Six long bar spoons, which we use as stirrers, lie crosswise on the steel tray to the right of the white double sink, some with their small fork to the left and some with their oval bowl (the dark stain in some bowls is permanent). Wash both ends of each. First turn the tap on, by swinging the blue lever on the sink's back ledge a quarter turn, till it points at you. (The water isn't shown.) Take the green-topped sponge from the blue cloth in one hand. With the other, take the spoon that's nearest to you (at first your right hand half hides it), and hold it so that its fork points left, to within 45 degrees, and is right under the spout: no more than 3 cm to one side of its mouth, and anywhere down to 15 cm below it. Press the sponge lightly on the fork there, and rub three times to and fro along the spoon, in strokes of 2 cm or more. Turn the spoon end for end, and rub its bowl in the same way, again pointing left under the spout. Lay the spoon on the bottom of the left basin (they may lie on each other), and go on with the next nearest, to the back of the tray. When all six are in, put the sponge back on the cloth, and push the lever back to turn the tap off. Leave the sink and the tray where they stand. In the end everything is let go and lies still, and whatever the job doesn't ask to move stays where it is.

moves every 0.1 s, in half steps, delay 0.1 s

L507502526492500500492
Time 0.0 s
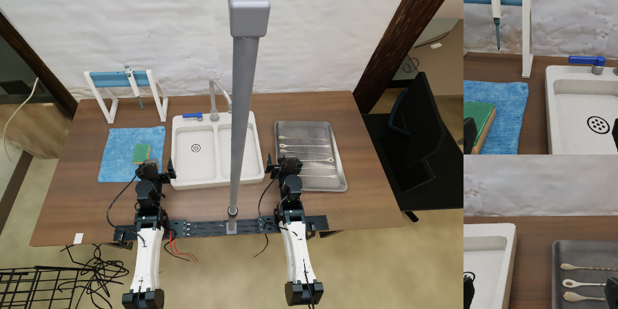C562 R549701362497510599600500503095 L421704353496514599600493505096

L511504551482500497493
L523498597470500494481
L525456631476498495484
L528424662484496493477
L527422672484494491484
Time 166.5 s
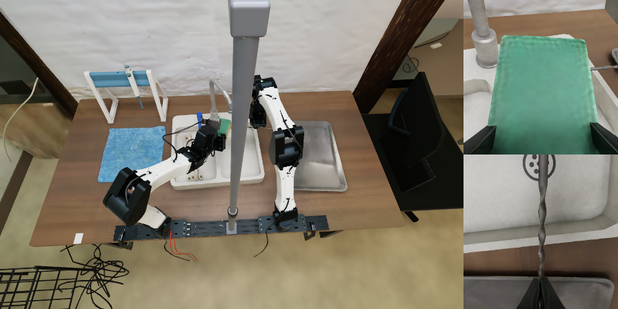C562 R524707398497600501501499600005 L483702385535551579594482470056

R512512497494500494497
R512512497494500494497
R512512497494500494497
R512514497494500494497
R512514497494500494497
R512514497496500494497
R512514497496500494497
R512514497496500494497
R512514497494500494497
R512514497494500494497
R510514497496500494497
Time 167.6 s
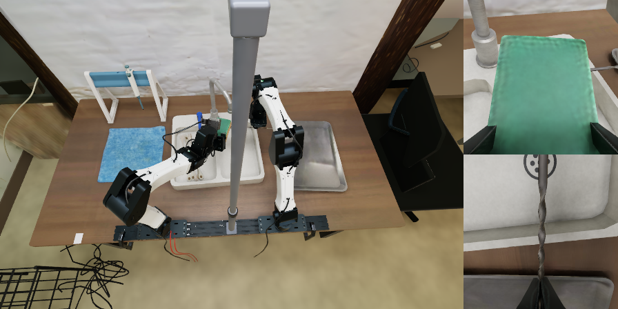C562 R525707398498600501501499600005 L483702385535551579594482470056

R510514497494500496497
R510514497494500496497
R510514497494500496497
R508512496494502496497
R510514497494502496497
R510514497494502496497
R508516496494502496497 L526542499500498502490
R508520496494502496497 L550584499500494506490
R510518497494502496497 L578586498500494506490
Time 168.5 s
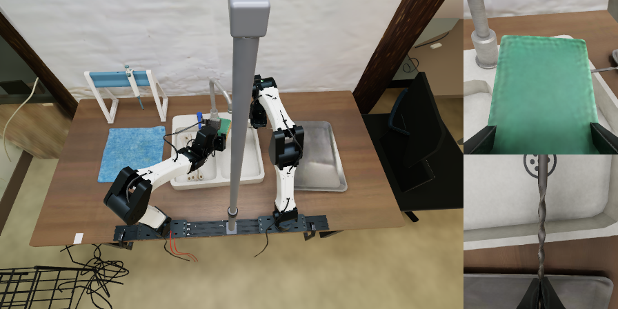C562 R525707398499600501501499600005 L484704386534551579594483471056

R506518496 L594564495
R484512493496498508497 L537550490494500504490
R470508494495496512497 L483544489490504503490
R460508492495496516497 L437544485488506503490
R462504494497496516497 L417542486486508505490
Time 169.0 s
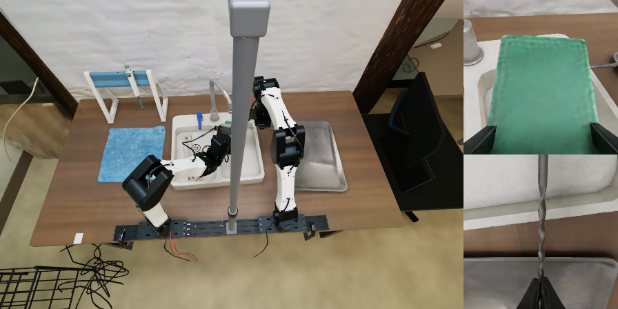C562 R531709398507600500503499600005 L493711387531545583595483474056

R470504494497498514497 L461540486485506511490
R480504495495498510497 L517540485485504513490
R484504491496498508497 L565536479485504515490
R484504491494498508497 L587532480485504513490
R482504491493498510497 L535538482483506511490
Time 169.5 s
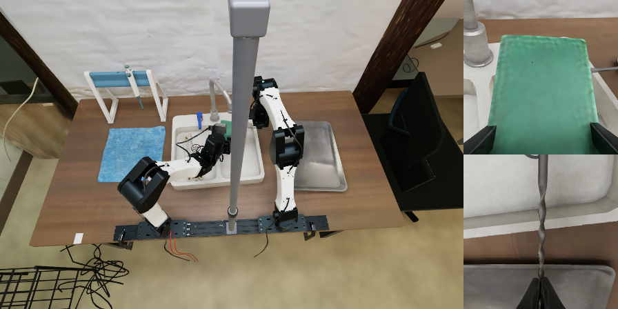C562 R529709398505600501503499600005 L491710388531544584595482475056

R478504491495498510497 L475544483483506511490
R476504495495498510497 L425550486483504511490
R476504495495498510497 L401552485483504513490
R480504495495498510497 L451548485483502515490
R486504495498500508497 L513542483483502515490
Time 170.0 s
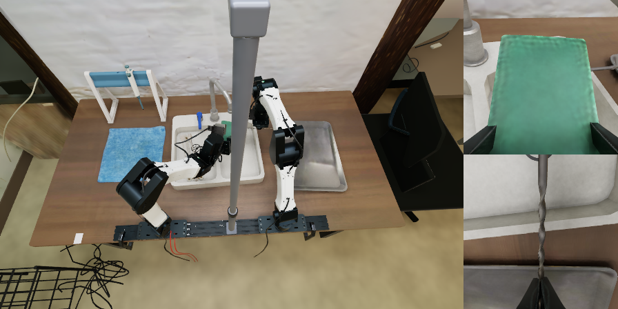C562 R529709398503600500502500600005 L488710387534544583594480473056

R486504495498500508497 L565536481485504515490
R486504495496500508497 L587532480485504513490
R482504495496498508497 L533538482485504511490
R480504495495498510497 L473544483483504511490
R480504495497498510497 L423550486483502511490
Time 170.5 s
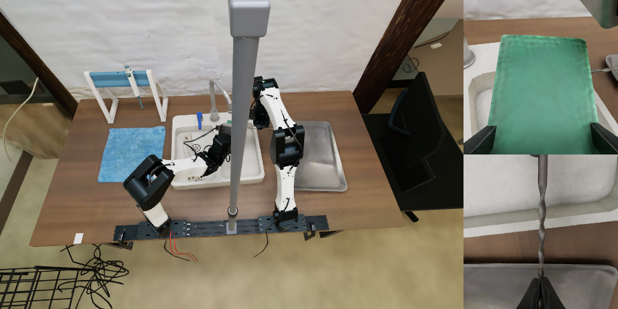C562 R529709398504600500503500600005 L496710387533544583594482473056

R480504497497498510497 L401552487483504511490
R482504497498498508497 L451548485483502513490
R484504495496498508497 L515542483485504515490
R486504493496500506497 L563534481485504515490
R484504493496500508497 L589530481485506513490
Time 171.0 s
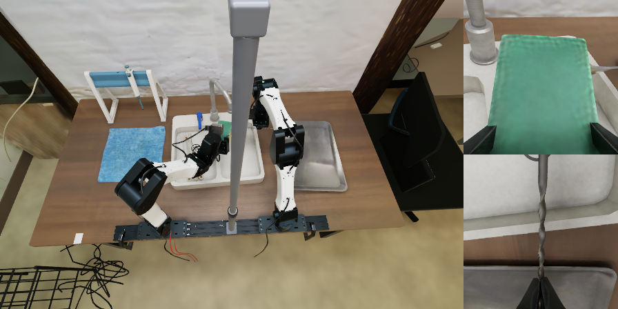C562 R529709398503600501502499600005 L488710387531545584595481475056

R482504493496498508497 L535536482485504511490
R480504493495498510497 L473544483485504511490
R480504495495498510497 L423516486485502511490
R480504495497500510497 L401486487483502511490
R482504495498534508497 L419448488483502513490
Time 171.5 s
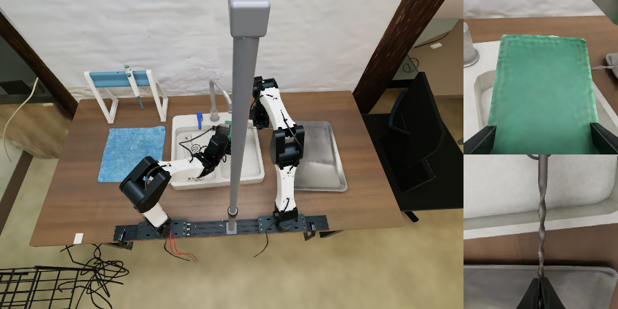C562 R529709398503600500502500600005 L491709387533545583594481473056

R488504497498568506497 L453416488487506511490
R490504497498610504497 L489432485492508508490
R492504498500640504497 L503456488496508506490
R492504498500660502497 L501492486494506506490
R494504498500670502497 L499502490494506506490
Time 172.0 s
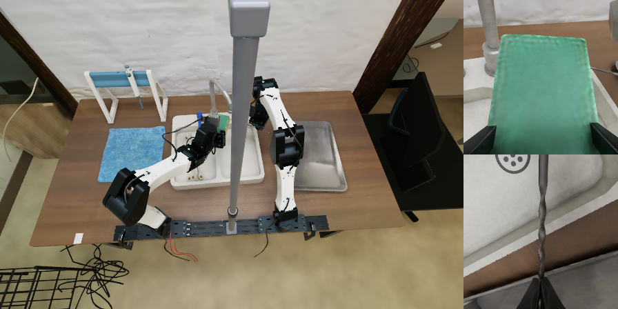C562 R528709398501600500550500587005 L482698387531550581595483475056

R494504498500674502497 L500494494498504504490
R494504498500676502497 L502488496
R494504498500678502497 L504486496
R494504498500678502497 L502486496
R494504498500678502497 L502488498
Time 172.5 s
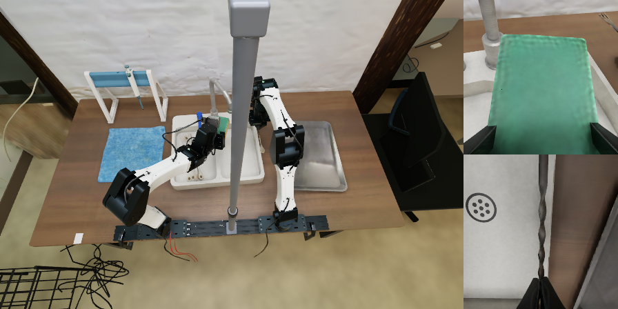C562 R528709398501600500600499502005 L482700386530552580595484474056

R496504498498678500497 L502490498
R496504498498680500497 L504496498
R498504498498680500497 L506502498
R498504500498666498497 L508510498
R500504500498650498497 L508518498
